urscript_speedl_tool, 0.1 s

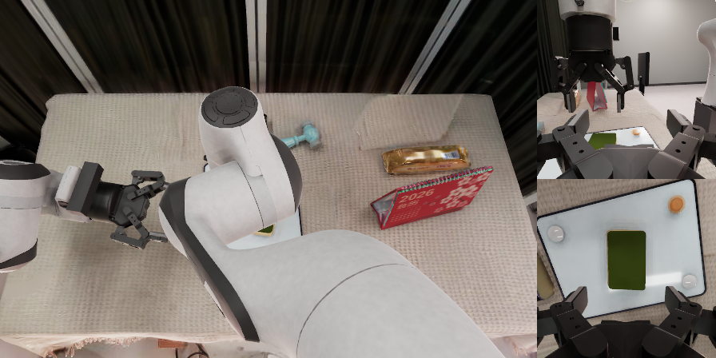R -34 710 258, 1 100 0, -16 0 -99, 85. L -158 677 215, 99 0 -16, -16 0 -99, 85. Camera 847, 2 92 39, 100 -3 0

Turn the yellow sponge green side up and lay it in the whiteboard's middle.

halt
